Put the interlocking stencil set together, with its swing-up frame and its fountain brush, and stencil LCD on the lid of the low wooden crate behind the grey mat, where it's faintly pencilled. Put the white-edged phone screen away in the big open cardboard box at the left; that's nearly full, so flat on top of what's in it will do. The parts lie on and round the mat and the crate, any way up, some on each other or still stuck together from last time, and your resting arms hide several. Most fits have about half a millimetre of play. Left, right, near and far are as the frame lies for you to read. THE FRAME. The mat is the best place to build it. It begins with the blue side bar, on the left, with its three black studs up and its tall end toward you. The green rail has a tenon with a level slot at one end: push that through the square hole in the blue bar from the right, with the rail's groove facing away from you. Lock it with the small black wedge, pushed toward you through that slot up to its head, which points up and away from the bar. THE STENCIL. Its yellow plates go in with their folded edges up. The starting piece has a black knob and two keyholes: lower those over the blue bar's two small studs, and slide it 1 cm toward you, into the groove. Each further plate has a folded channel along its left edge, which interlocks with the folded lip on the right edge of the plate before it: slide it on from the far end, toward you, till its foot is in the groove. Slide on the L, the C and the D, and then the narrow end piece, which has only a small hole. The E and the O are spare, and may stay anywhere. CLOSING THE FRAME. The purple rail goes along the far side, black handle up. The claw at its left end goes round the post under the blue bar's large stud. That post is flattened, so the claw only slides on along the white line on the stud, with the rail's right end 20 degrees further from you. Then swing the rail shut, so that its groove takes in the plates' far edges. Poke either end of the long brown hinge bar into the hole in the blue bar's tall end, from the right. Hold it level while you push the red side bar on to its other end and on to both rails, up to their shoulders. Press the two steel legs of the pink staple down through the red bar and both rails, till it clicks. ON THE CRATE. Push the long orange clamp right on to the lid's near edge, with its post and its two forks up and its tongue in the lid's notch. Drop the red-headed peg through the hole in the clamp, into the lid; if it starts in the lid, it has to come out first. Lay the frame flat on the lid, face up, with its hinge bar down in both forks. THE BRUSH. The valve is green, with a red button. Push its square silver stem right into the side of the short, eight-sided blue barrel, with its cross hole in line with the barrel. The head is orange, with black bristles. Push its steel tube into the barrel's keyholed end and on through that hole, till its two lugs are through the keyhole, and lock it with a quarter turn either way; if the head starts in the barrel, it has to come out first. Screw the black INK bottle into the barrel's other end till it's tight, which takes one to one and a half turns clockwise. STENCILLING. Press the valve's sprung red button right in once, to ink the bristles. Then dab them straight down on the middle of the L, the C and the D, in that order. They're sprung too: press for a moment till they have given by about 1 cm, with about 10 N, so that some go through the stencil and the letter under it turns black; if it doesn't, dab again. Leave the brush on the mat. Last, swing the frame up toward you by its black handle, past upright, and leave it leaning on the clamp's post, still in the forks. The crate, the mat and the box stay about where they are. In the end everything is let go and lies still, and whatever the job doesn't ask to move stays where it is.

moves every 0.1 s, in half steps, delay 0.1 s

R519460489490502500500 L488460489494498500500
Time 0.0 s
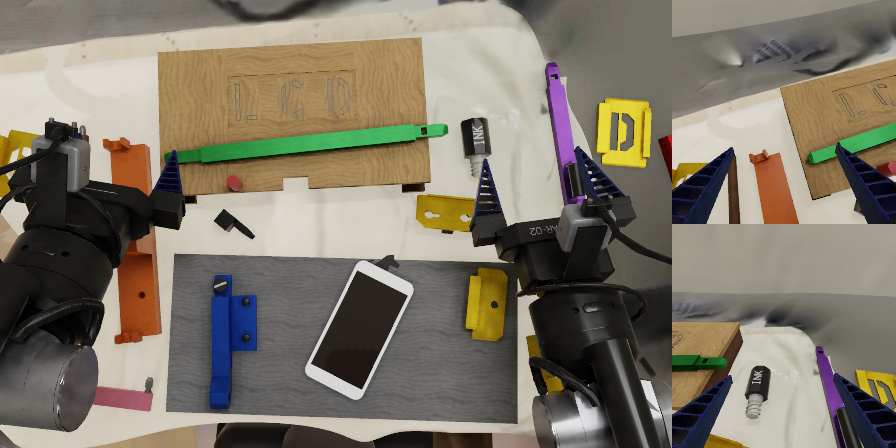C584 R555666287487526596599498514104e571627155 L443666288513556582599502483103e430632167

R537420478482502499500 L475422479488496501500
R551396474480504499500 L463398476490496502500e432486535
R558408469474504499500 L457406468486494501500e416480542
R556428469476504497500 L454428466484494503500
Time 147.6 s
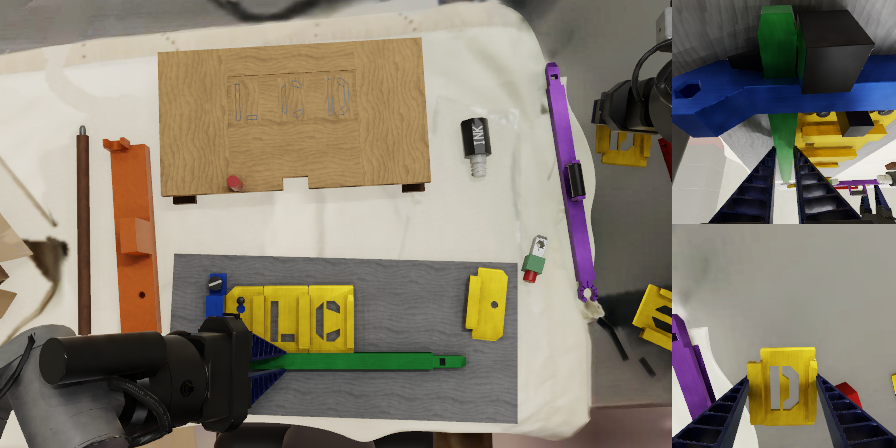C584 R592687302508596526599494491067e584590228 L486687225554584500500500600019e395614185

R498498502500500500460 L500500498500500500482
hold
hold
hold
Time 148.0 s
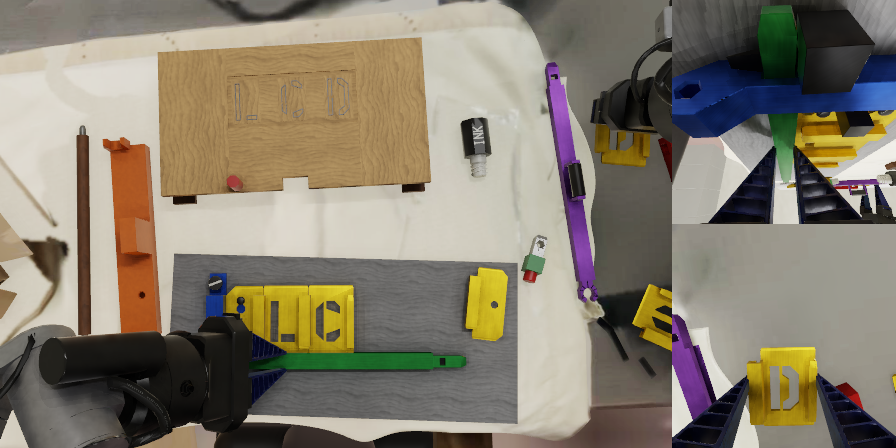C584 R592686302508596526599494491067e586589228 L486687225554584500500500600019e395614185

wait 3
R500468500
R498436498
R467426484
R430434465500496502490
R420456456500492502490
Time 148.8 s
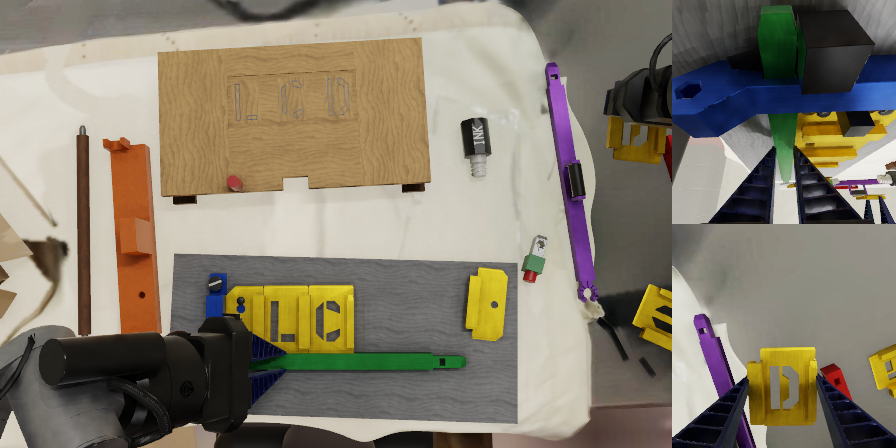C584 R589674300508596525599494489067e592584225 L486687225554584500500500600019e395614185

R434470461500492500490
R440478461498494500490
R461484476
R459486478
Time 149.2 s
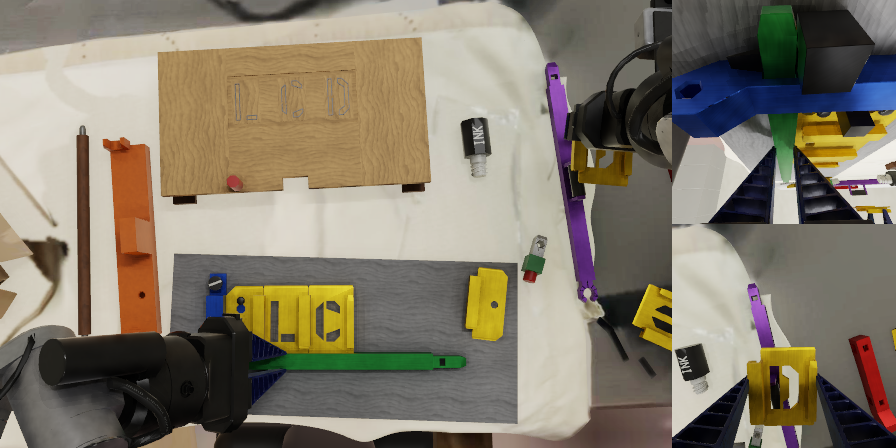C584 R575668292507597525600495493067e598580222 L486687225554584500500500600019e395614185

R449484470500498500490
R434482465500494502490
R461488478e500508496
R459492478e496514500
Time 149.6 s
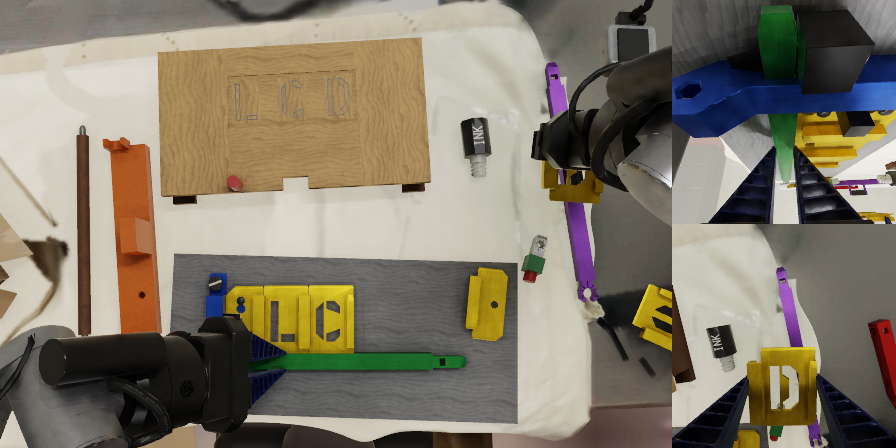C584 R566665287506597525600495494067e598579222 L486687225554584500500500600019e395614185

R446496467500498500490
R430494463
R455496476
R455500478500494500490
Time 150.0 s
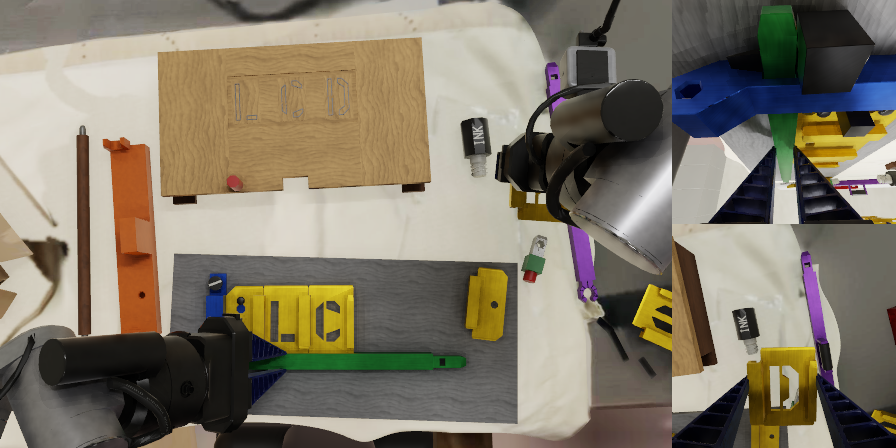C584 R554663281506596526600495495067e596582223 L486687225554584500500500600019e395614185

R445502471
R430504463
R455502478
R457506478500496502490
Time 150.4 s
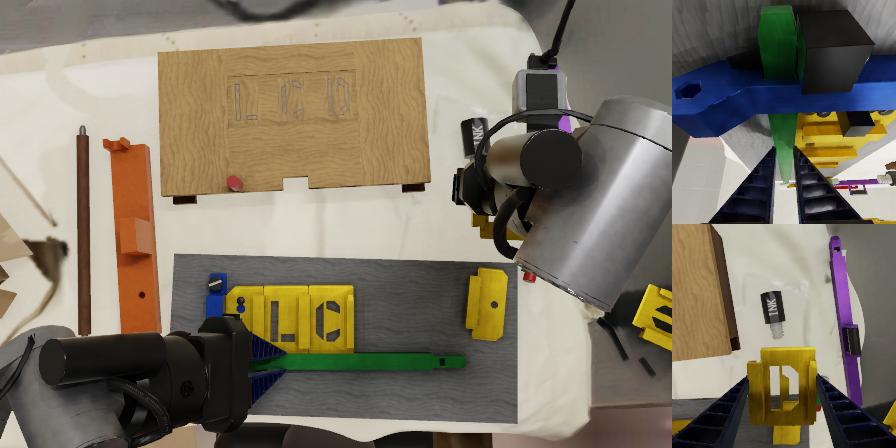C584 R545664276506596526600495496067e592584225 L486687225554584500500500600019e395614185

R445510473
R432516465498494502490
R457510478
R461516482
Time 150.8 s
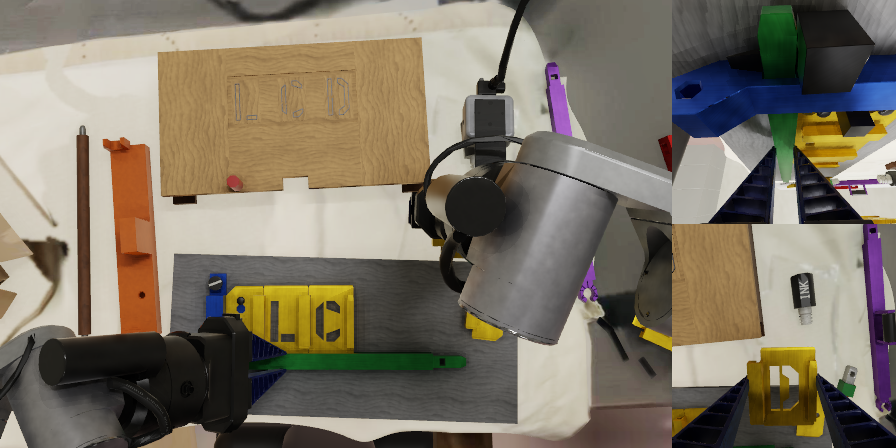C584 R534666271504597526600496498067e587588228 L486687225554584500500500600019e395614185

R449524478
R437530469
R463518480500498500490
R463522482
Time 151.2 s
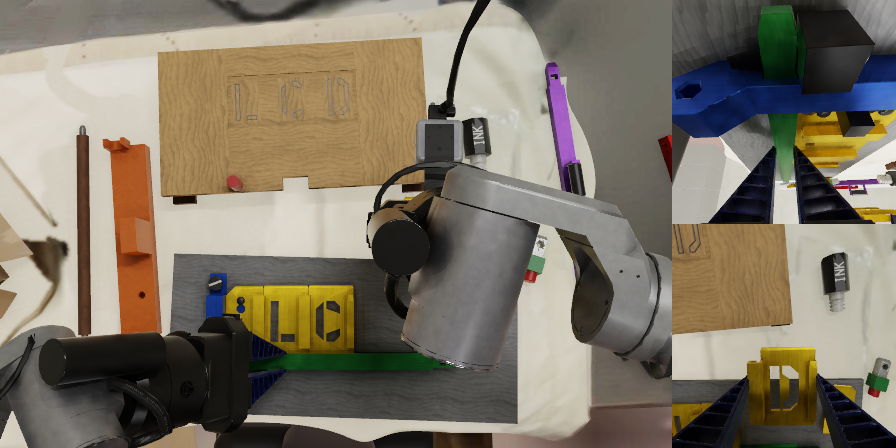C584 R524670266504597526600496499067e579593229 L486687225554584500500500600019e395614185

R457530480500498500490
R453534476
R467528482
R481516489
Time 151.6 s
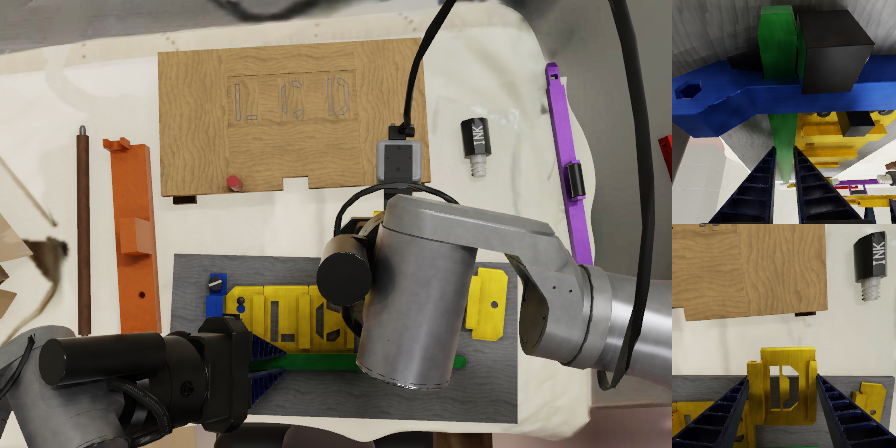C584 R515676263504596526600496500067e574596230 L486687225554584500500500600019e395614185

R490518494498498500490
R494524496
R494526494
R496520496
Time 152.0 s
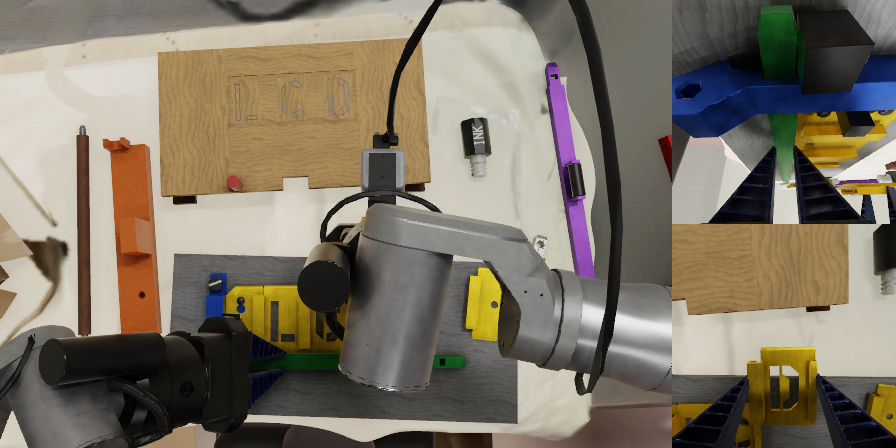C584 R514679262504597526600496500067e571598230 L486687225554584500500500600019e395614185

R496518496
R496516496
R496518496
R496516496
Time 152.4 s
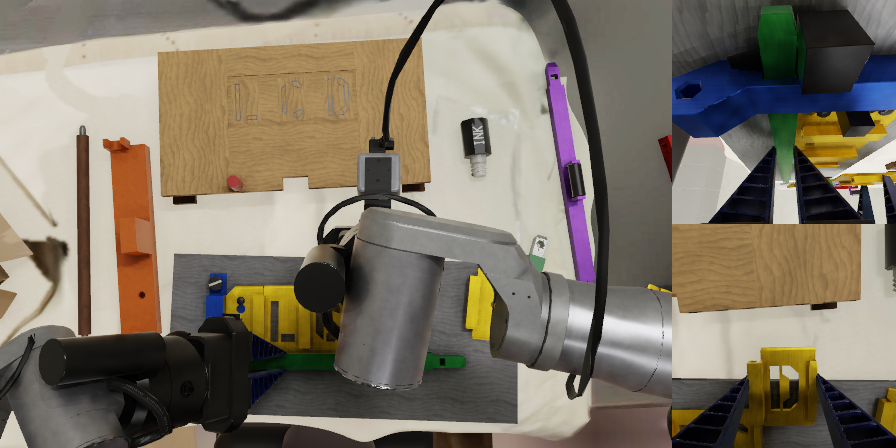C584 R513682262504597526600496500067e570599229 L486687225554584500500500600019e395614185

R498512496
R498506496
R500504498
R500502498
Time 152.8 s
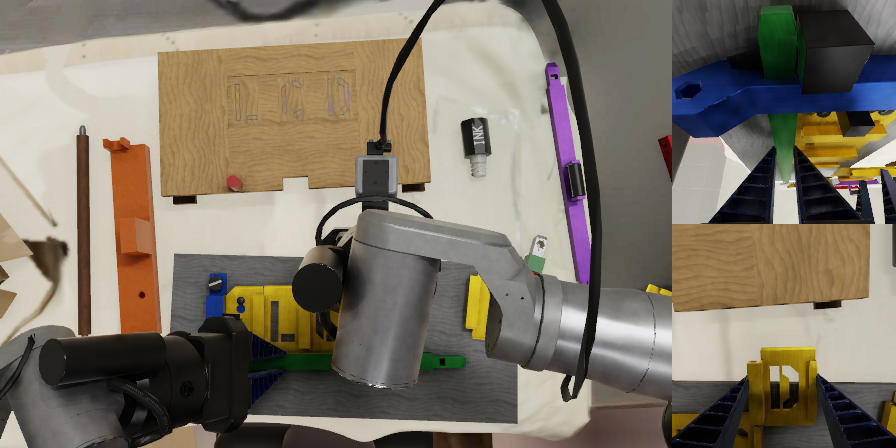C584 R513684261504597525600496500067e569600229 L486687225554584500500500600019e395614185

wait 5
R498506500
R498512502
R498512502
R496508496
R494506490
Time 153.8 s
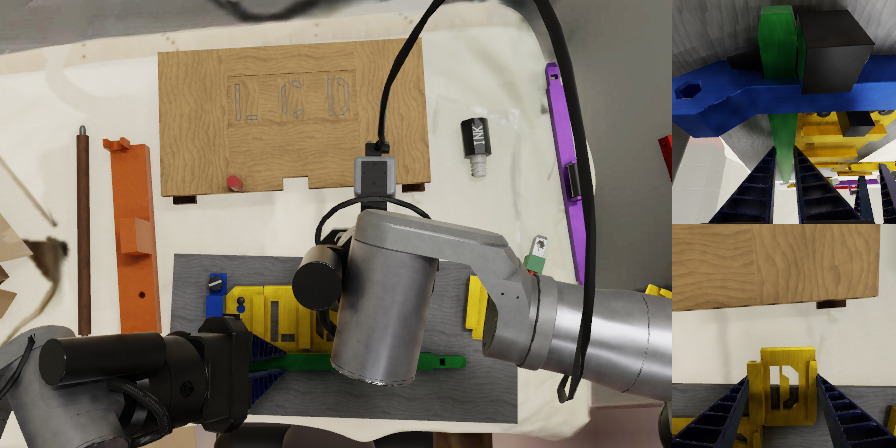C584 R512686261504597525600496501067e569601229 L486687225554584500500500600019e395614185

R494504492
R497502488
R497502482
R499502484
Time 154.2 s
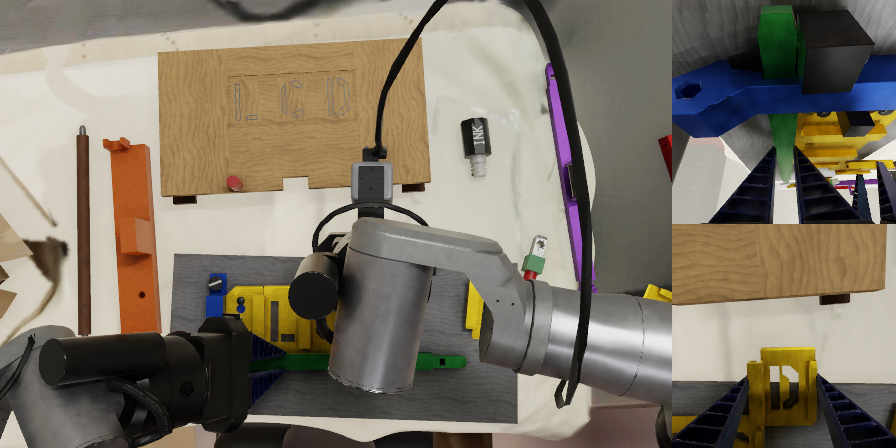C584 R512686260504597526600496501067e569602228 L486687225554584500500500600019e395614185

R499502484
R499502482
R499502482
R499502482
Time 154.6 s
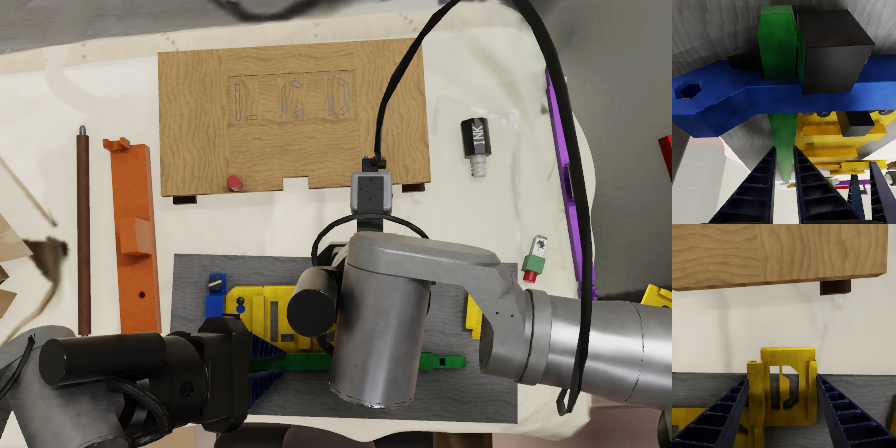C584 R512686258504597526600496501067e569602228 L486687225554584500500500600019e395614185

R499502480
R499502482
R499502484
R499502482
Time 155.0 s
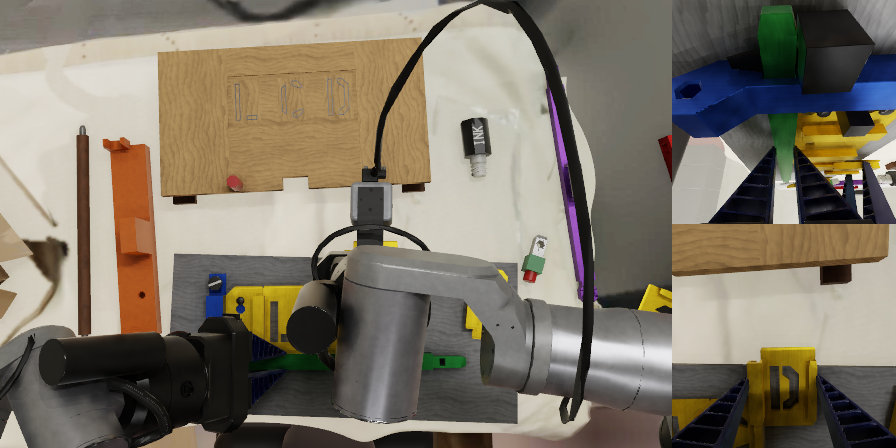C584 R512686255504596526600496501067e570603227 L486687225554584500500500600019e395614185

R499502482
R499502482
R499502480
R499502482
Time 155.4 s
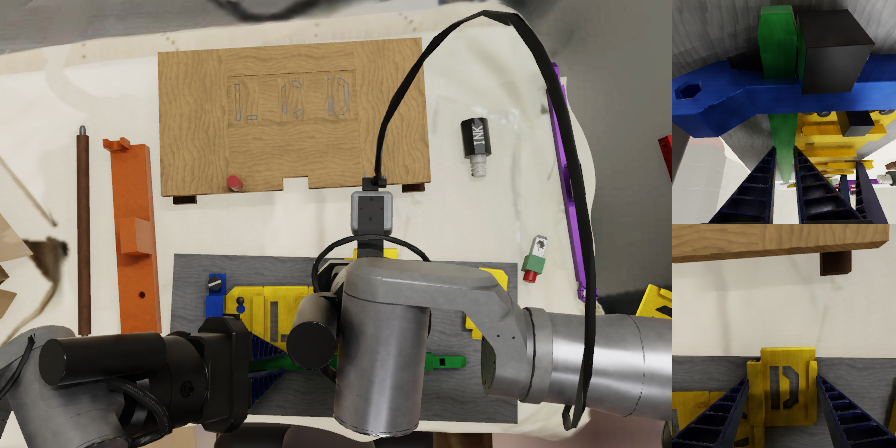C584 R512686253504596526600496501067e570603226 L486687225554584500500500600019e395614185

R499502482
R499502480
R499502482
R499502482
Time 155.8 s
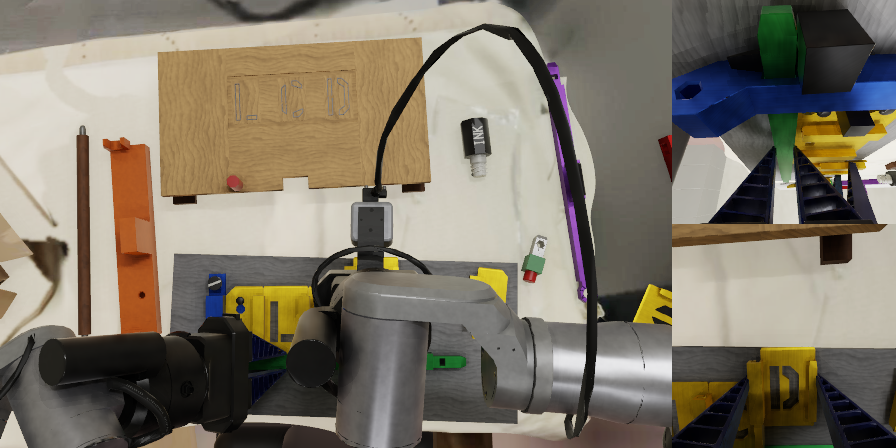C584 R512686250504596526600496501067e571604226 L486687225554584500500500600019e395614185

R501502480
R501502482
R499502482
R499502480
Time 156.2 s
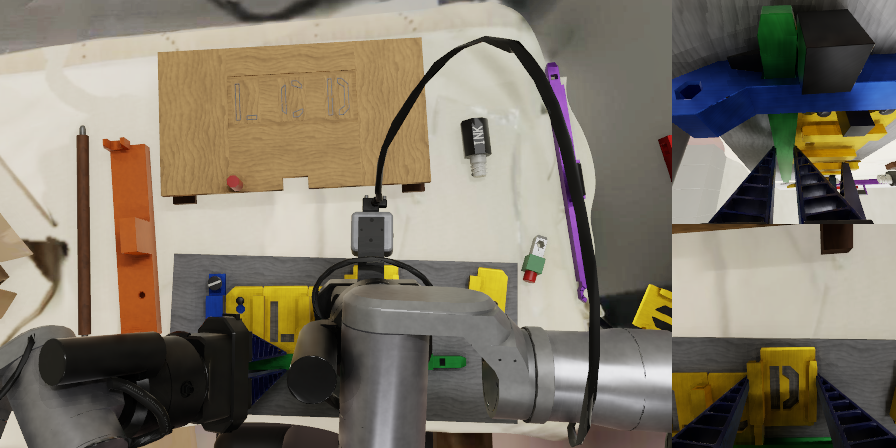C584 R512686248504596526600496501067e571604225 L486687225554584500500500600019e395614185

R499502482
R499502482
R501502480
R501502482
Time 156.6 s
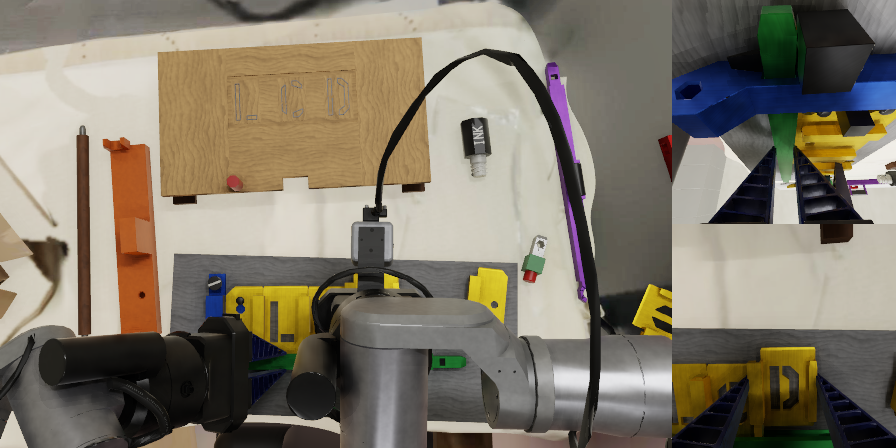C584 R512686245504596526600496501067e572605225 L486687225554584500500500600019e395614185

R500500500
R500500500
hold
hold
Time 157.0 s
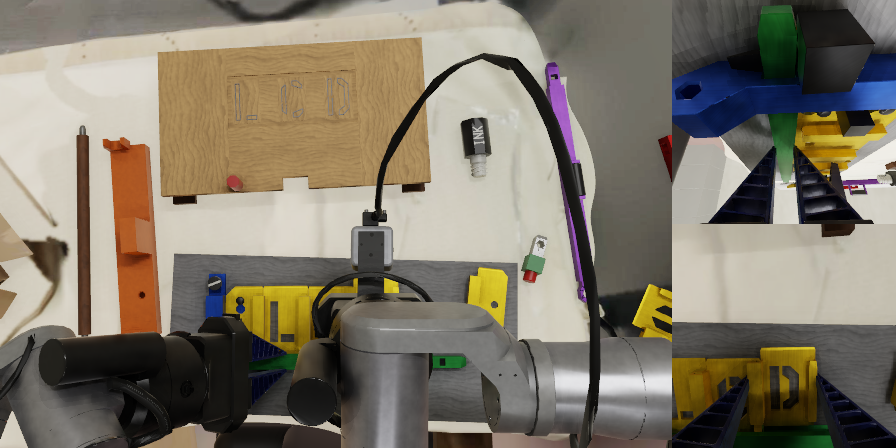C584 R512686244503597525600496501067e572605224 L486687225554584500500500600019e395614185

hold
R500500494
R501500488
R501500484502500498490
R501498484
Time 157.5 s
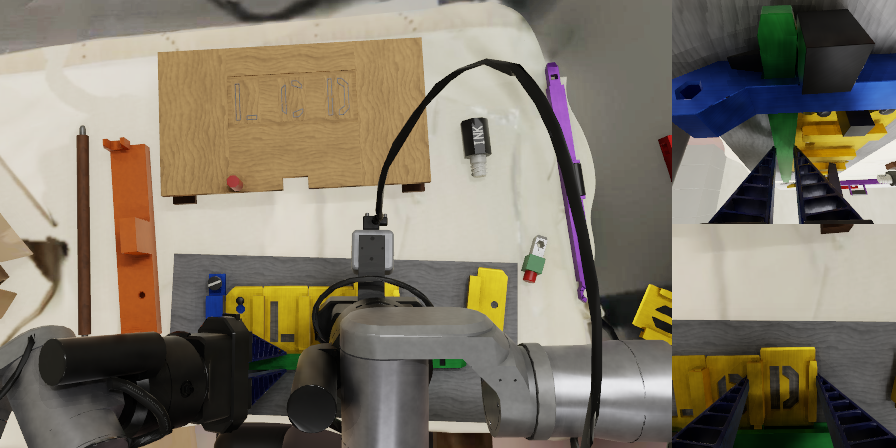C584 R512686243504596526600496500067e572606224 L486687225554584500500500600019e395614185

R499500488
hold
hold
hold
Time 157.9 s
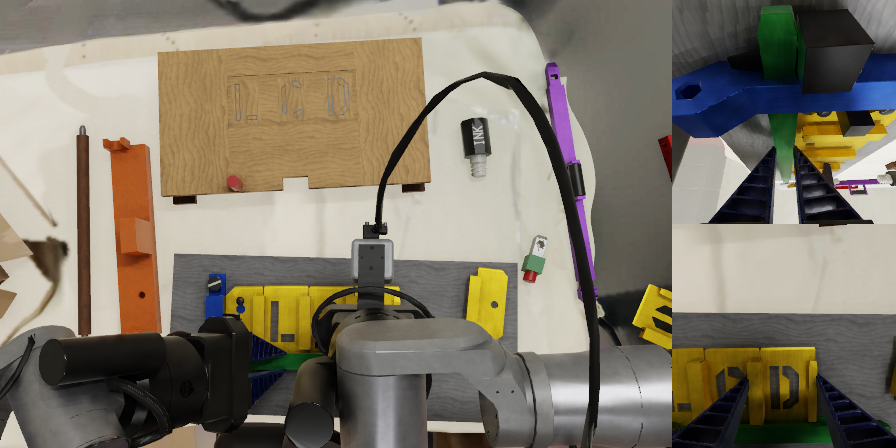C584 R512686241504596527600495500067e572606224 L486687225554584500500500600019e395614185

R498498500500500500514
R498500500500500500507
R500500500
hold
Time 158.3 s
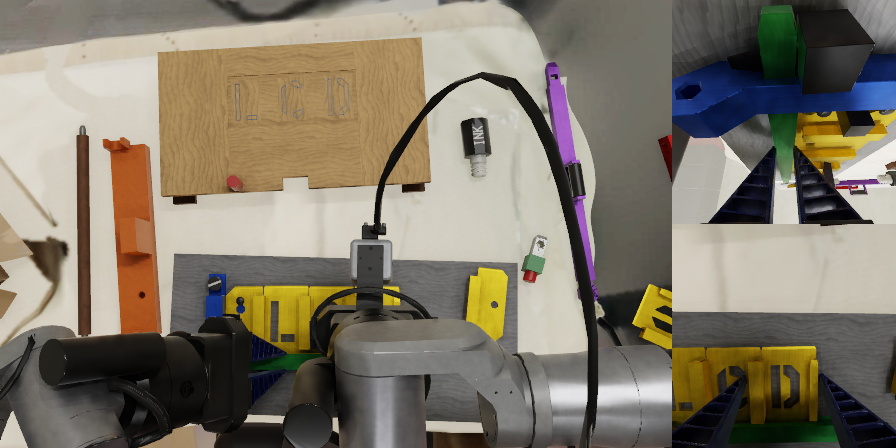C584 R512686241504596526600495501074e571606224 L486687225554584500500500600019e395614185

hold
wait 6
R498470492
R497440484
R522446491494504502462
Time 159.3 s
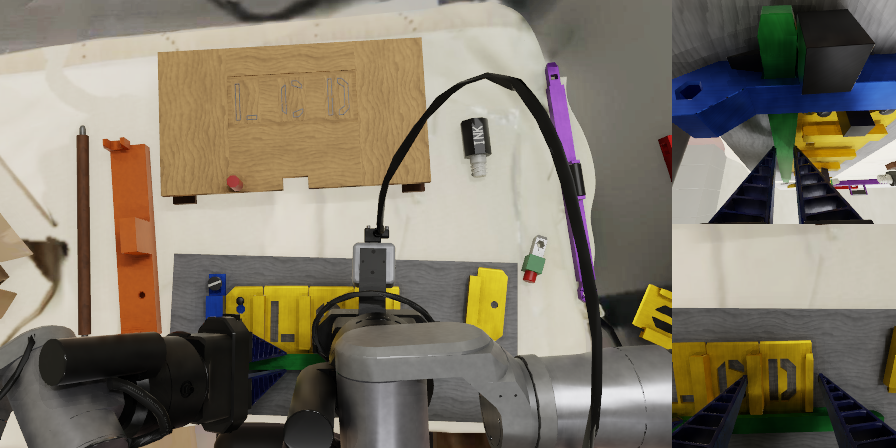C584 R512683240505596526600495500073e573605224 L486687225554584500500500600019e395614185

R552466496486506503462
R558478503488508501477e556456505
R554484503486508501500e552454502
R560488505486508501500
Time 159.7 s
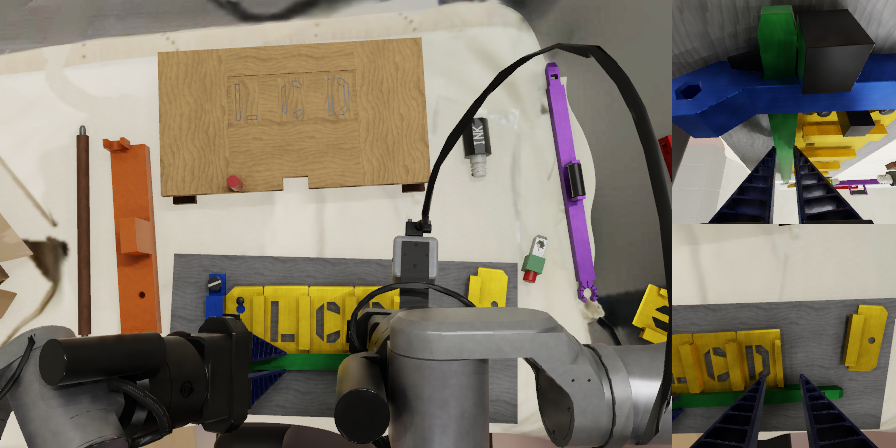C584 R522676238504599516600496496036e581599225 L486687225554584500500500600019e395614185

R562490507488510501500
R538494504492506500500
R528496503492504500500
R530496501492504502500
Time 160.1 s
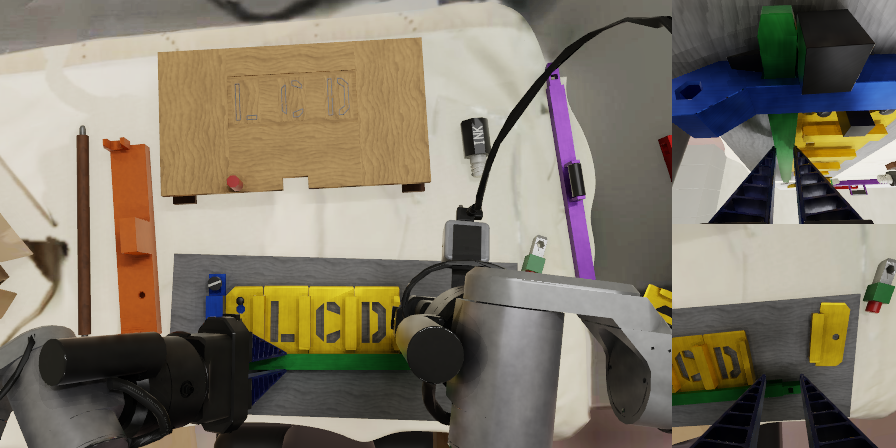C584 R531674238505600508600496492036e590593223 L486687225554584500500500600019e395614185

R534496506494506500500
R526498503494504500500
R520498503
R518498503496502500500
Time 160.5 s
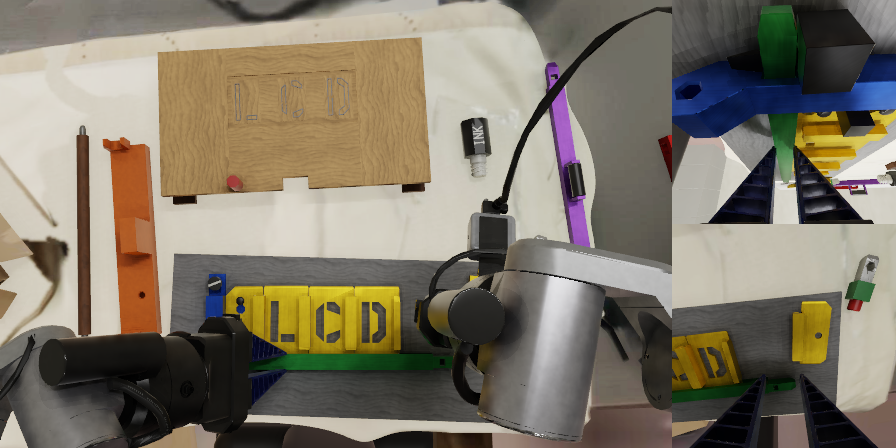C584 R537673239504600503599496489036e594590221 L486687225554584500500500600019e395614185

R514498501
R514500505496504500500
R514500501
R514498503
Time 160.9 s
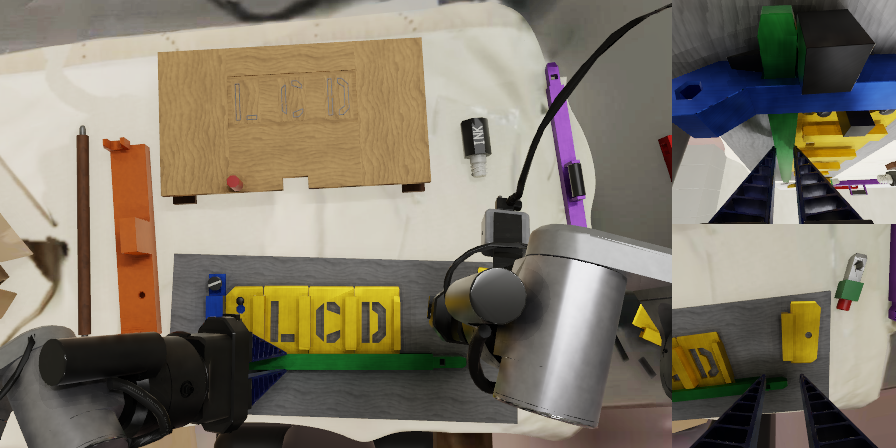C584 R540673239504600500599496488036e596589220 L486687225554584500500500600019e395614185

R508498500
hold
hold
hold
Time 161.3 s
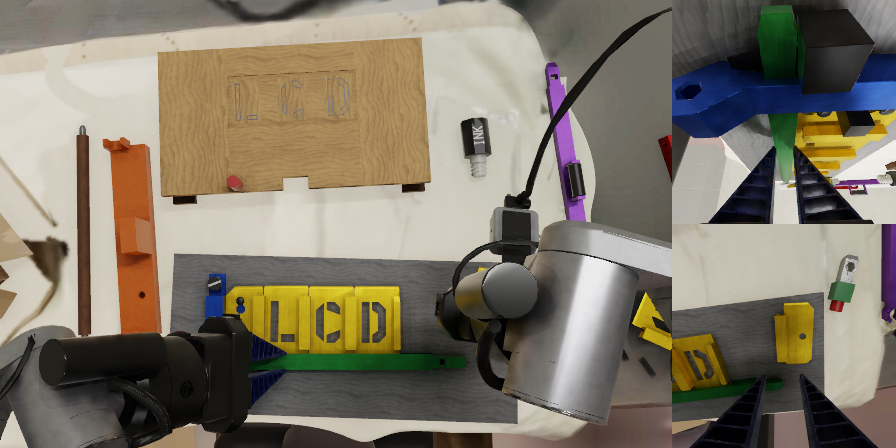C584 R542673239505600500599495487036e596589219 L486687225554584500500500600019e395614185

R498522500
R498538500500498498500
R502536496
R502528498
R502526500
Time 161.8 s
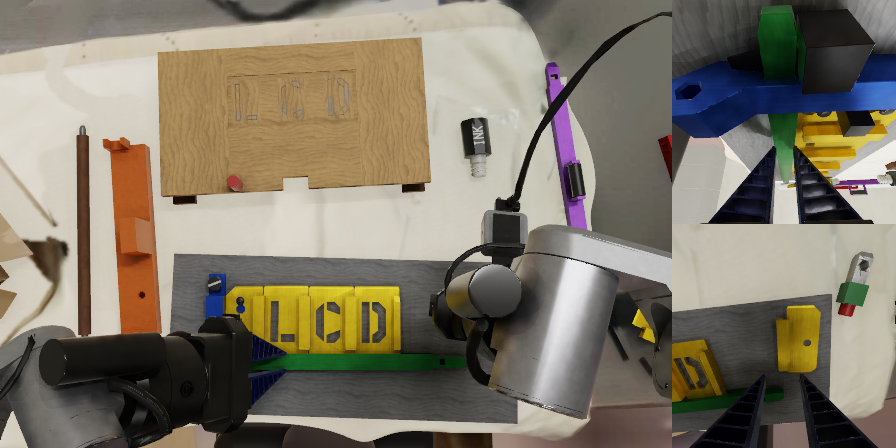C584 R541679239505600500599495488036e595592219 L486687225554584500500500600019e395614185

R502522498
R502518498
R502516500
R502516500
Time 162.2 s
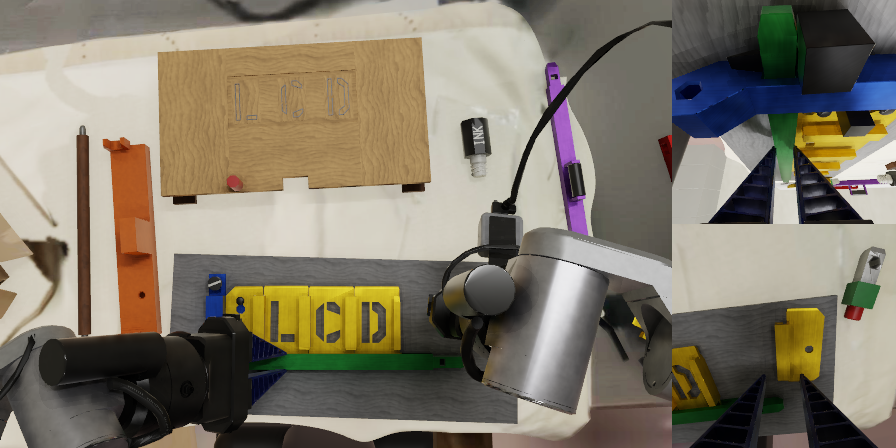C584 R542683239505600500599495488036e595593218 L486687225554584500500500600019e395614185

R502512500
R500512500
R500512500
R502508500500498500464
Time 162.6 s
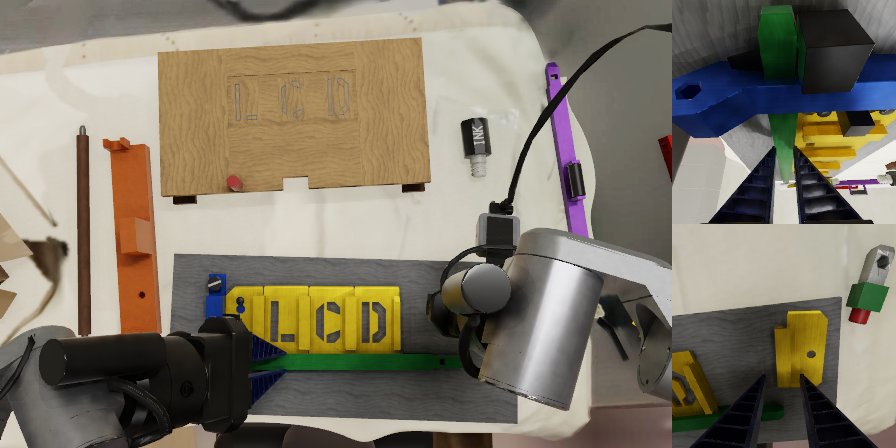C584 R542685239505600500599495488036e594594218 L486687225554584500500500600019e395614185

R502504500500498500464
R502502500500500500479
R502502500500500500488
R502502500500500500488
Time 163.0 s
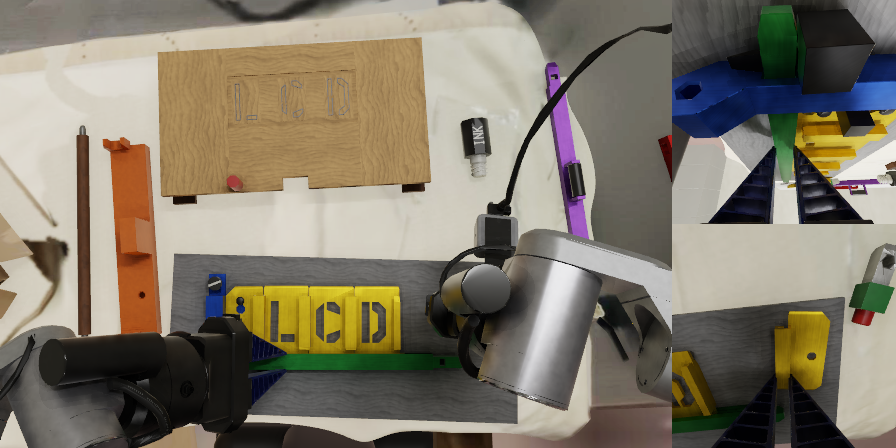C584 R541685239505600500599495489014e594594218 L486687225554584500500500600019e395614185

R502502500500500498488
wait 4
R502470500
R500436502
R471448523500496502490
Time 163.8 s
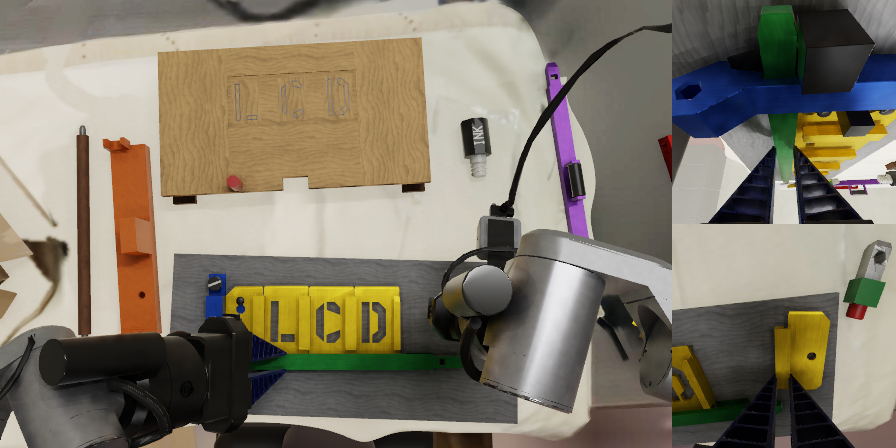C584 R542682238506600499599494489014e594594219 L486687225554584500500500600019e395614185

R446480537500490504490
R440494541500490504490
R444498543500492502490
R446502539500492502490
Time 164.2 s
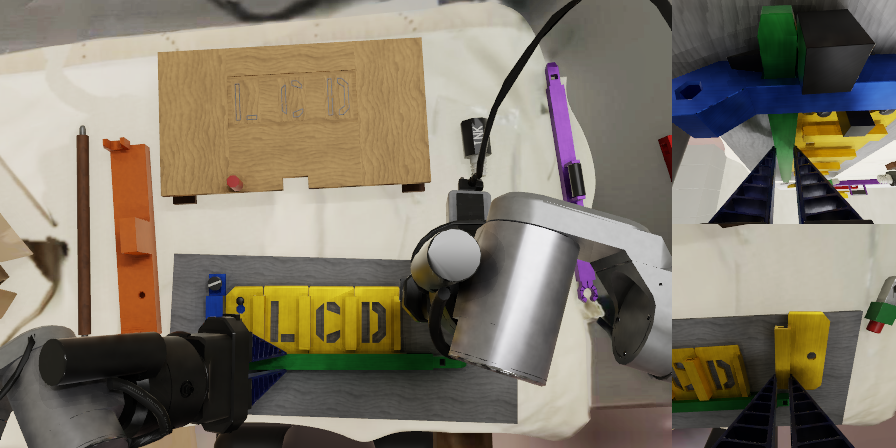C584 R532677244503600499600497495014e587593225 L486687225554584500500500600019e395614185

R454504532500492502490
R465504524500494500490
R477502517
R487510511
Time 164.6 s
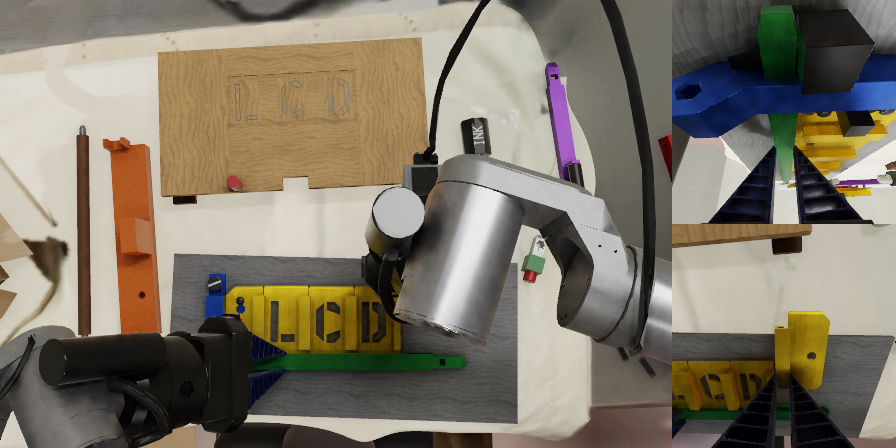C584 R523678250502600499600498500014e579594229 L486687225554584500500500600019e395614185

R494518508500498500490
R494518506
R496516504
R494514502
